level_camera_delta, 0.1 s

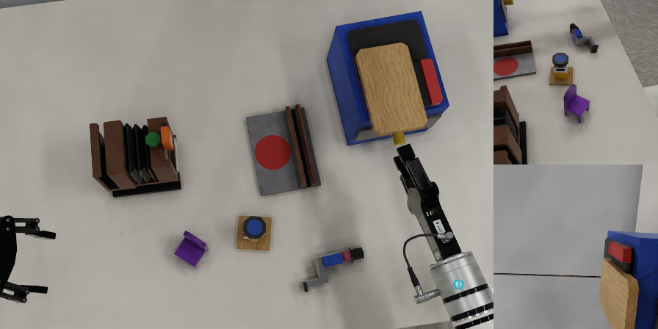R 209 779 211, -32 7 94, 11 99 -4, 33. L -254 749 79, 61 79 -5, -7 -1 -100, 60. Camera 921, 0 97 26, 100 0 0

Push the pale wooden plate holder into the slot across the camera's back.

R501505498502501506499 L500500500
